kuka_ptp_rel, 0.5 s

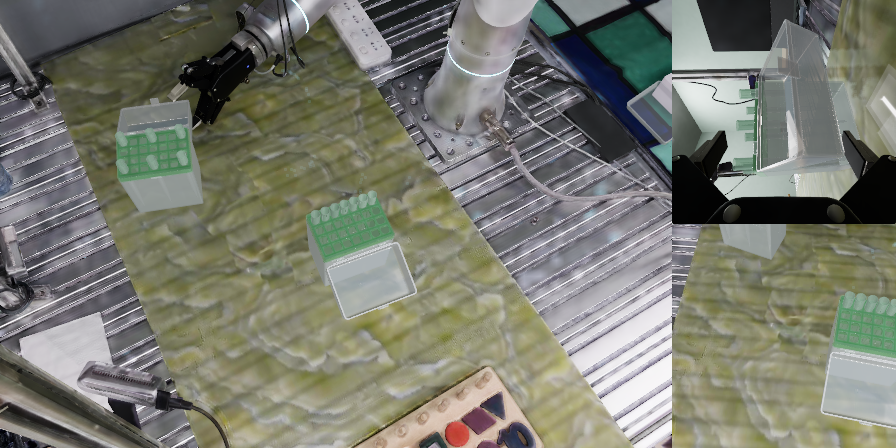R joints -38 -49 -21 120 109 -8 -72, 540 -173 97, 93 37 -6, -6 -1 -100, 96. Camera 615 528 1008, -23 -37 -90, -88 48 2

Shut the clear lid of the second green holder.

PTP_REL {A1 -1.07, A2 3.85, A3 -1.16, A4 -0.05, A5 -1.72, A6 0.54, A7 3.16}
GRIP(95.6)
